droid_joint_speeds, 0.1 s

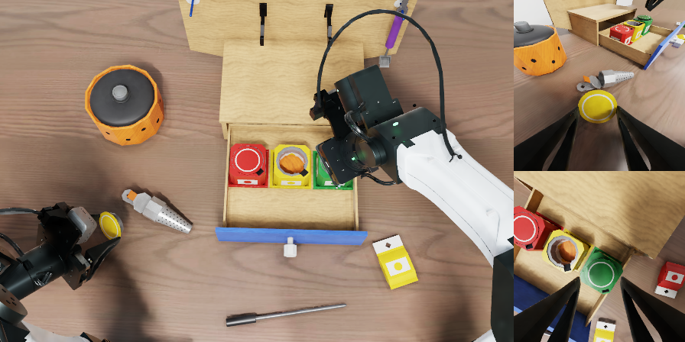R joints 25 98 66 -37 -3 -4, 345 -84 98, 29 19 -94, 49 -87 -3, 54. L joints 49 101 33 -33 59 103, 230 302 50, 60 -62 -50, -72 -70 0, 51. Camera 11 34 915, 35 2 -94, 1 -100 -2

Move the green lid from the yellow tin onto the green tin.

[0.00, -0.01, -0.01, 0.00, 0.00, 0.00, 0.51, 0.00, 0.00, 0.00, 0.00, 0.00, 0.00, 0.48]
